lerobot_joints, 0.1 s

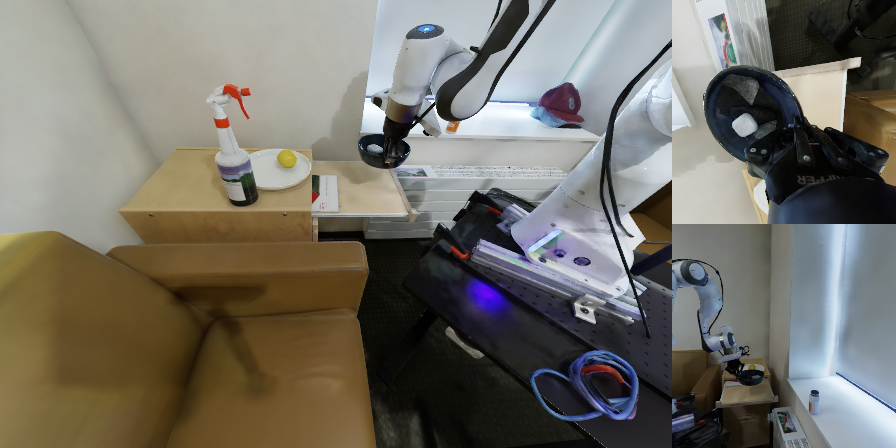R joints 4 14 -1 -148 -44 166 2, 456 36 134, 14 -16 -98, -65 73 -22, 9. Camera 105 623 502, 48 -51 -71, -68 -73 6
{"j1.pos": 3.6, "j2.pos": 14.0, "j3.pos": -0.6, "j4.pos": -147.6, "j5.pos": -44.1, "j6.pos": 166.0, "j7.pos": 2.3, "grip.pos": 10}

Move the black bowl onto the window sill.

{"j1.pos": 3.6, "j2.pos": 14.5, "j3.pos": -0.6, "j4.pos": -147.2, "j5.pos": -44.0, "j6.pos": 166.1, "j7.pos": 2.4, "grip.pos": 0}
